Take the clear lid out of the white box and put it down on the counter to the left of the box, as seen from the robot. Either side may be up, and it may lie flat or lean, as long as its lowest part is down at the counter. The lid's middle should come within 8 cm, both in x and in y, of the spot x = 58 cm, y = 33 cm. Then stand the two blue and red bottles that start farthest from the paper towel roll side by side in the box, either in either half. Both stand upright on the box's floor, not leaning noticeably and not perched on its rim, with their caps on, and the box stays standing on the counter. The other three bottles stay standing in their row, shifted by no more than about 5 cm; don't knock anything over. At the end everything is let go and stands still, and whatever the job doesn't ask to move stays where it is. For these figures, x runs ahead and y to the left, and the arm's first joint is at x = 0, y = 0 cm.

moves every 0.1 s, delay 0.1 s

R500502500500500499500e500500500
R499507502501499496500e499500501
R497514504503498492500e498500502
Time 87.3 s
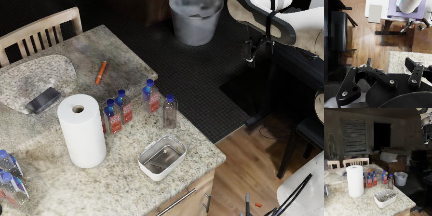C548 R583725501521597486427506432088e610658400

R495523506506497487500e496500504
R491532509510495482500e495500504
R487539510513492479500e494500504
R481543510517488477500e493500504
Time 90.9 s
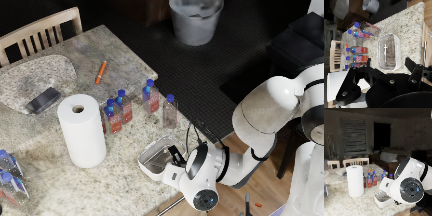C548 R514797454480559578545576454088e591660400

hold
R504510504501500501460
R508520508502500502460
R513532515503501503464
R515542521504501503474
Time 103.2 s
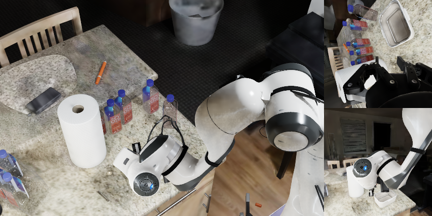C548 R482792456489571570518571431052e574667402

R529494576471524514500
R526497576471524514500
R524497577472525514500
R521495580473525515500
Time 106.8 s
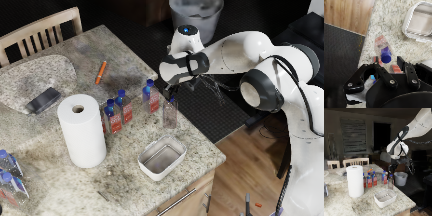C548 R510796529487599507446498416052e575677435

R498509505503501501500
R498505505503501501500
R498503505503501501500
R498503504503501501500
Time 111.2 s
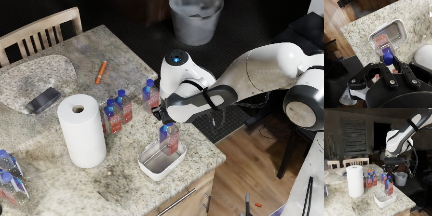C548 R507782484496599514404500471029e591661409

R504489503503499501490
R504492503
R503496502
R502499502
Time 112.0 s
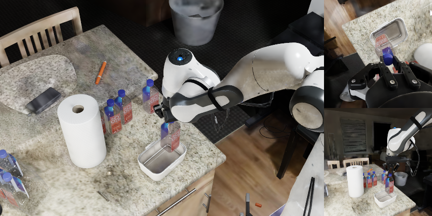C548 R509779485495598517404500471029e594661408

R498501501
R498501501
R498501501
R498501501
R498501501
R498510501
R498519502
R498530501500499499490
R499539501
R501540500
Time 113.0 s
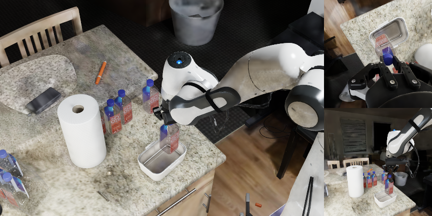C548 R508784485495598517405500470029e591661410

R501537500
R501528500
R501520501
R502515501
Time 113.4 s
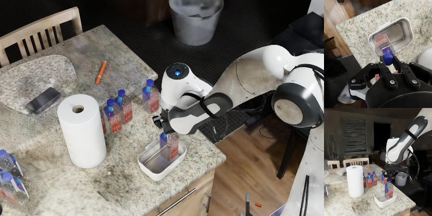C548 R508794485495599517405501469029e585664414

R502512500
R502508500
R503505499
R503502499
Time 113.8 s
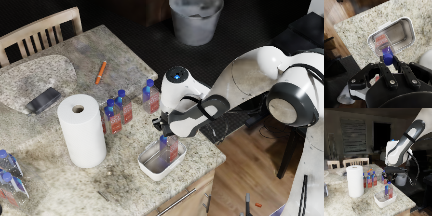C548 R508798486495598517405500469029e583665415

R503502499
R503502499
R503502499
R503502499
R503502499
R503502499
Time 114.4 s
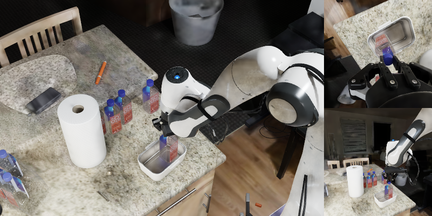C548 R508798486495598517405500470029e583665415

R503502498
R503502498
R503502498
R503502498
R503502498499499500523
R503502498499499500523
R503502498499499500523
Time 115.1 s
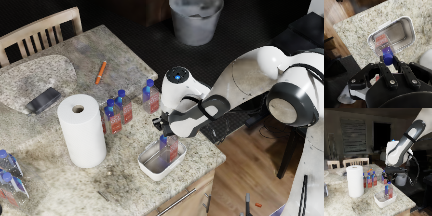C548 R508798486495598517405500470033e583665415

R500500499500499500515
R497498499500499500506
R496497500
R497497500
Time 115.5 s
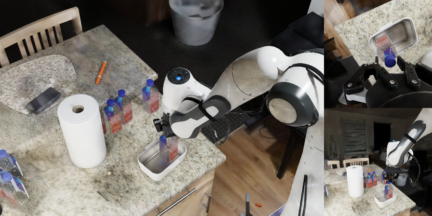C548 R509799485495599517405501470052e583665415

R497498500
R498499500
hold
hold
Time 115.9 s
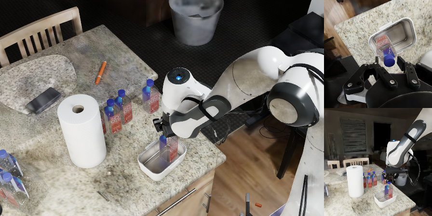C548 R509798485495598517405500469052e584664415

hold
R499489501
R499478501
R497470511499497500500
R495465519499495499500
R490473540499491499500
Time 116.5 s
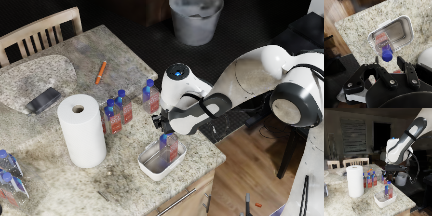C548 R507793487494598518406500467052e585664414

R486485558498487499500
R481496576498483499500
R476506587497481499500
R471512593497480498500
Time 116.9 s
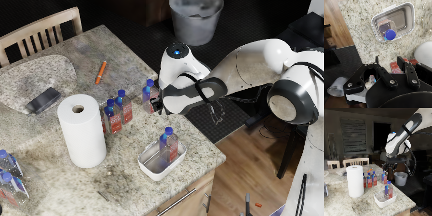C548 R504784503491598518411500454052e584666418

R467515594497480498500
R463519591497482499500
R462522589497484499500
R465525578497489500500
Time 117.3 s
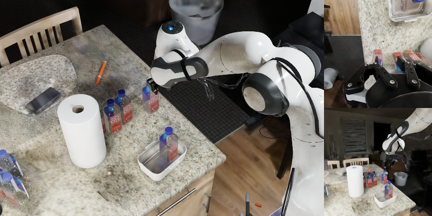C548 R498784529490598516422502437052e574676432

R468526569496493501500
R474525551496497501500
R479522538496499501500
R484518523496500501500
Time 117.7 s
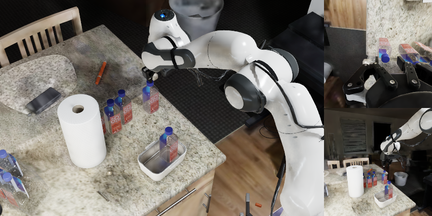C548 R492788548490598515427503431052e567690445

R489514512496500502500
R492511506497500502500
R496510502496500502500
R498510500496501502500
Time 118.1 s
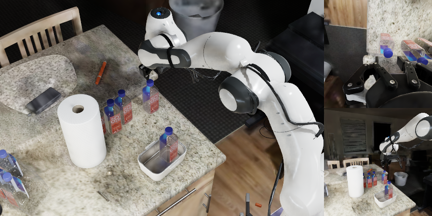C548 R489789552490598516428503431052e565696449

R499510499496501501500
R500510500497501501500
R499507500
R499504500
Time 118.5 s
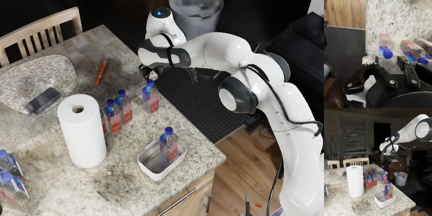C548 R489791552489599513427501431052e565697450

hold
hold
R500498499
R501498499
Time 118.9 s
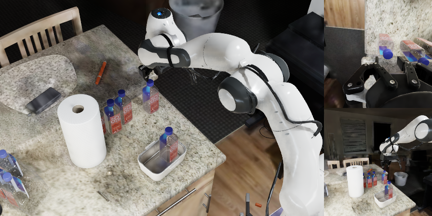C548 R489792553488599512427500431052e565699451

hold
R501499499
R501500499
R501499499
R501499499
hold
R500508498
R499517497
R498523496
R496527497
R496521500
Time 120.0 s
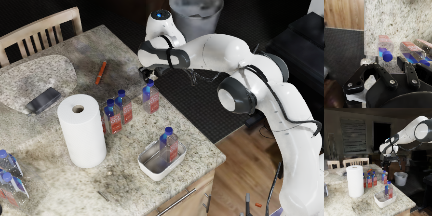C548 R489795551489599511427499431052e565699451

R496514502
R496507503
R496503504503500501500
R496502504503500501500
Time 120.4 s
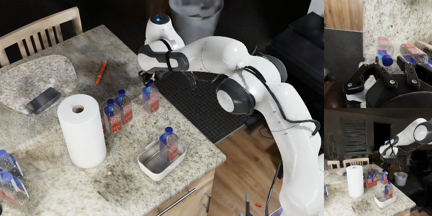C548 R489799551489599510427499431052e564701452

R496502503503500501500
R497503502
R499504501
R500503501
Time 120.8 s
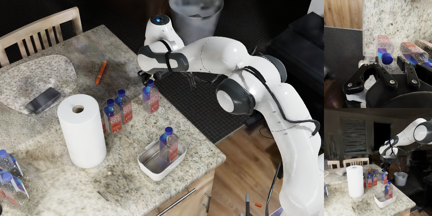C548 R488799551488599512428500431052e564701452

R501502501
R502500501
R502499501
R502499501
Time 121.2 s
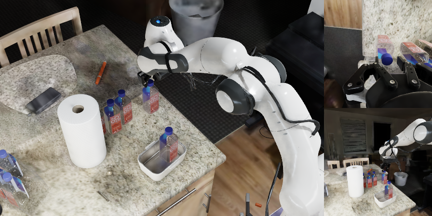C548 R488799551488599512428500431052e564701452

R502499501
R502499501
hold
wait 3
R501499500500500500460
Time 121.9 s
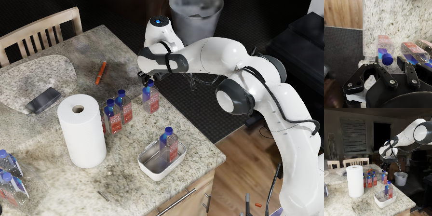C548 R488799552488599513428500431052e564701452

R501499500500500500460
R500499500500500500460
R500499500500500500461
R500499500500500500470
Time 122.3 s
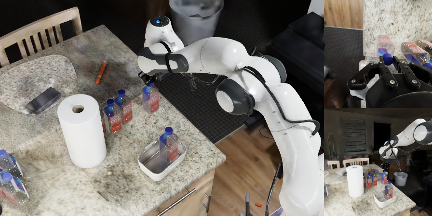C548 R488799552488599513428500431030e564701452

R500499500500500500470
R500499499500500500470
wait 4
R500490499
R500480499
R500464489
R499449479
R497443456
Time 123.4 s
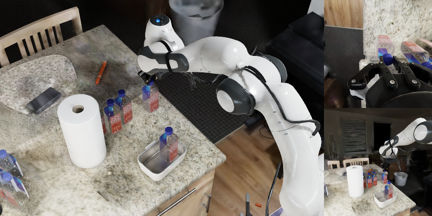C548 R488797552488598514427501431030e564699450

R497442437
R495454419498499499490
R495466409498498499490
R495476405498497500490
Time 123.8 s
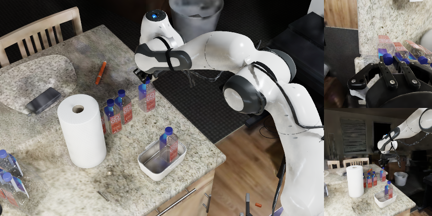C548 R484783537489598513428501431030e567687441

R494482406499497501490
R495485409501496501490
R495486412501495501490
R499488414502494502490
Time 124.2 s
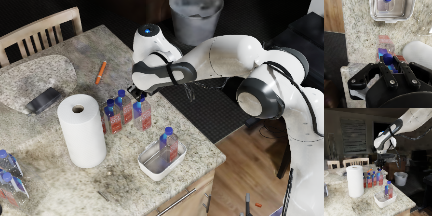C548 R480781510490599511430500429030e571676429

R503489416502494502490
R515489425502494502490
R525489434502495502490
R533488450502497503490
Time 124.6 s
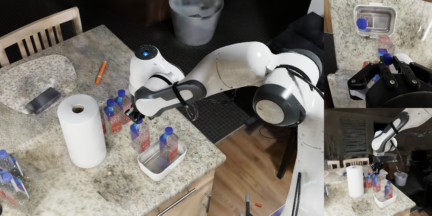C548 R480782484489599510435500424030e577668418

R537487462502498503490
R531486476502499503490
R523484484502499503490
R511484492502500503490
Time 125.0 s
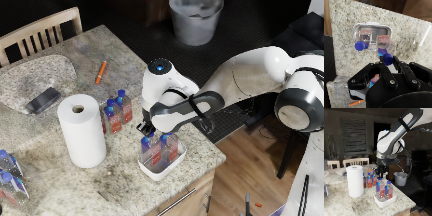C548 R491784472490599509436501423030e585663410

R501483498502500504490
R494484502502500504490
R491484504502500504490
R490484504501500503490
